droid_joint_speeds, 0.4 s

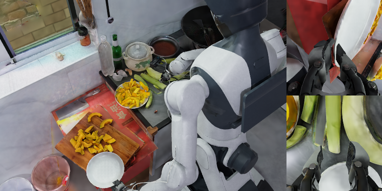R joints -43 -70 16 -99 -55 55 70, 393 3 80, 45 12 -89, 29 -96 2, 45. L joints 125 -64 -108 -54 -32 -27 -33, 80 549 -82, 76 4 -65, 65 4 76, 3. Camera -392 706 1326, 48 -35 -80, -58 -81 0

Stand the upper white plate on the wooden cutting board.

[-0.16, -0.06, 0.15, 0.01, -0.23, -0.11, 0.10, 0.66, -0.15, 0.00, 0.05, 0.22, 0.02, -0.08, -0.04, 1.00]
